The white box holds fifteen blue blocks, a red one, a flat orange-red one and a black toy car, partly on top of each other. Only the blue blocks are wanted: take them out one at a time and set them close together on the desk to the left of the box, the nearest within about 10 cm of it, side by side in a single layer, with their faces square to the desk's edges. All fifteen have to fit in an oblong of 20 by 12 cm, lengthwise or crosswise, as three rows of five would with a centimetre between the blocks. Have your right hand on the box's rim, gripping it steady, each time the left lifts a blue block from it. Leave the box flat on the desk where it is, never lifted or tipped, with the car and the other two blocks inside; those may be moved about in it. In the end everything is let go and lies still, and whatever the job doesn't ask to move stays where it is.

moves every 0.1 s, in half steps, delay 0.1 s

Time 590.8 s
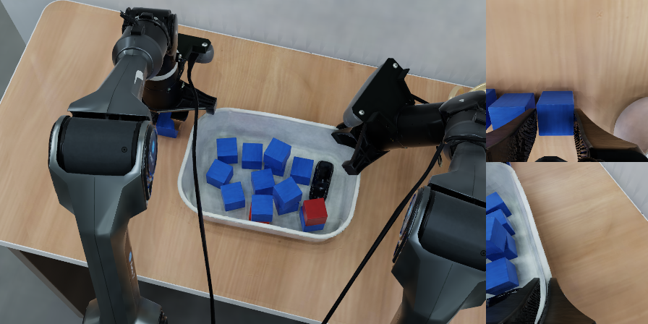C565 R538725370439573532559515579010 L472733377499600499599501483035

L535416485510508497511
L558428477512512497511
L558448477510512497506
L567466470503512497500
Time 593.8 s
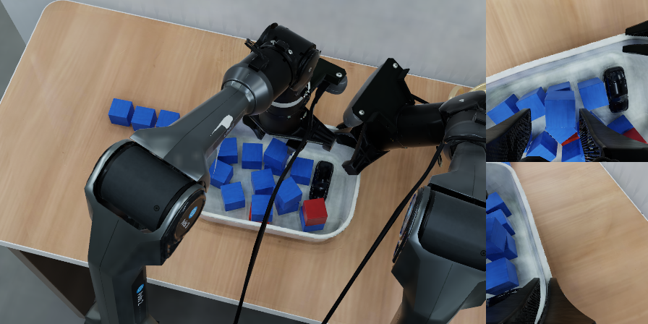C565 R538725370439573532559515579010 L515719361501600505590501457045

L503498497
hold
hold
hold
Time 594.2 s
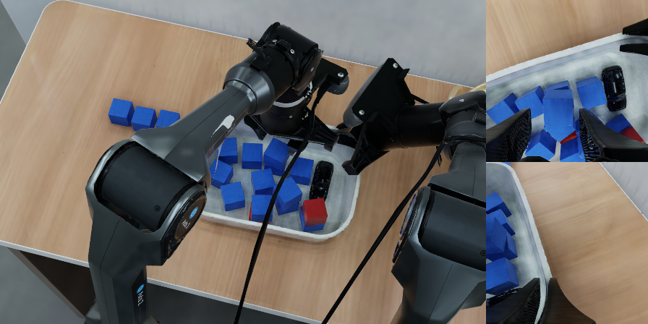C565 R538725370439573532559515579010 L515719360501600505590501457045

L501514498496500501500
L501526498493500504500
L501538498493500504500
L501542498493500504500
L501536498
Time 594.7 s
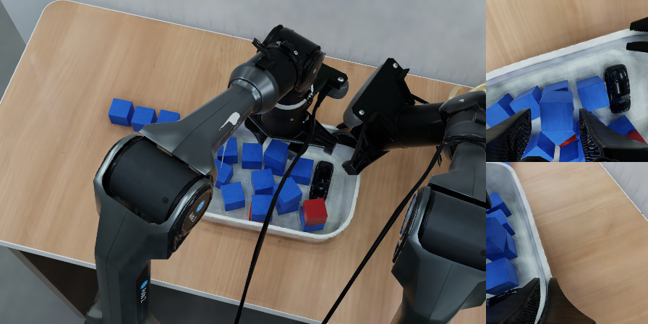C565 R538725370439573532559515579010 L515723360499600501590502457045

L501530498
L502520499
L502510501
L502506501502500499460
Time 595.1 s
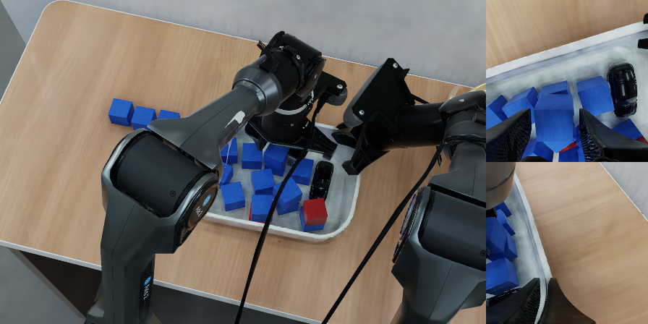C565 R538725370439573532559515579010 L515726359497600499590502457045

L502506499502500499460
L502506499502500499469
L500506500502500499472
L498506501502500499472
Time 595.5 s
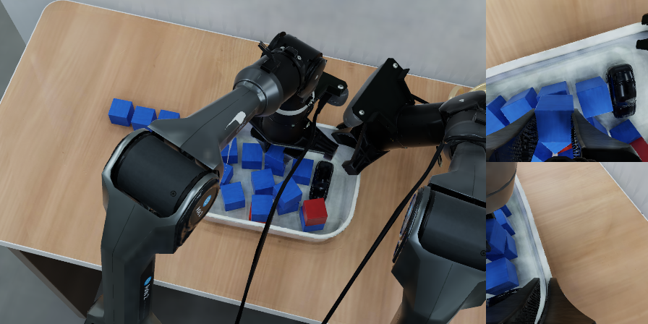C565 R538725370439573532559515579010 L516727359497600499590502457029

L498506501502500499472
L497482503503500497490
L493458504507500494490
L467444509511496493490
L444434515514494492490
L422450518511492495490
L411470515506492498490
